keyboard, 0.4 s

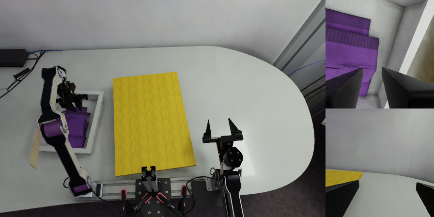R 253 795 353, -5 0 100, 100 -7 5, 89. L -419 890 456, 13 98 -17, 99 -11 13, 31. Camera 1004, 1 89 46, 100 -1 0

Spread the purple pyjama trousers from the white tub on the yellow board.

L> d4 f11 w8 k2 l1 x1
